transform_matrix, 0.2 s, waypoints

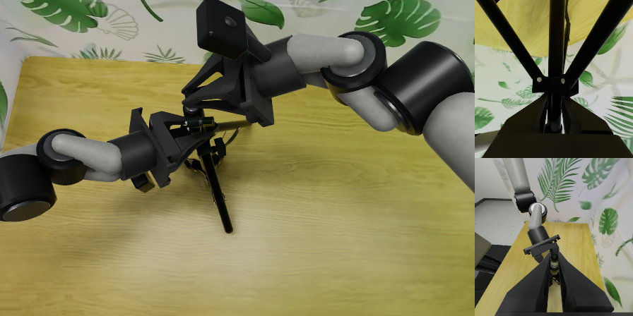R 419 -61 329, -9 90 -44, 100 9 -1, 12. L 419 -59 219, 50 -76 -41, 83 55 -1, 22. Camera 227 -123 696, 30 1 -95, 2 -100 -1
right matrix: -0.027 0.996 -0.087 0.419 0.435 0.090 0.896 -0.061 0.900 -0.014 -0.436 0.329; gripper: 0.012
left matrix: -0.231 0.834 0.501 0.419 0.340 0.552 -0.762 -0.059 -0.912 -0.005 -0.411 0.219; gripper: 0.022

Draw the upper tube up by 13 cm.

right matrix: -0.027 0.996 -0.087 0.418 0.434 0.090 0.896 -0.061 0.900 -0.014 -0.435 0.333; gripper: 0.000
left matrix: -0.230 0.833 0.503 0.417 0.339 0.553 -0.761 -0.061 -0.912 -0.005 -0.410 0.219; gripper: 0.000
